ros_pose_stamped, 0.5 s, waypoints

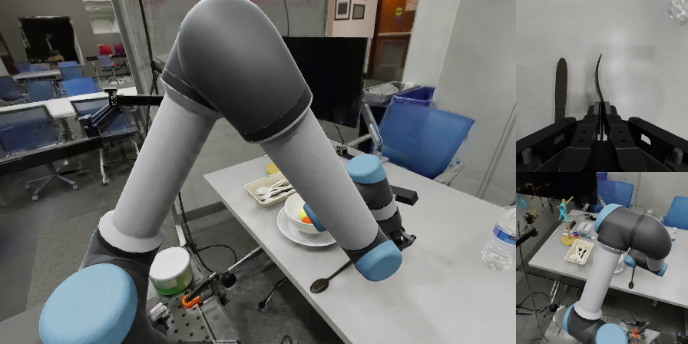R 654 -85 42, 41 -19 -89, 0 -98 21, 4. Camera 94 -324 575, 45 75 -49, 84 -54 -5
pose: {position: {x: 0.6538, y: -0.0851, z: 0.0421}, orientation: {x: 0.972, y: 0.020, z: 0.208, w: 0.103}}
gripper: {position: 0.0043}

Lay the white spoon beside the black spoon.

pose: {position: {x: 0.6536, y: -0.0852, z: 0.0375}, orientation: {x: 0.973, y: 0.019, z: 0.206, w: 0.103}}
gripper: {position: 0.0281}
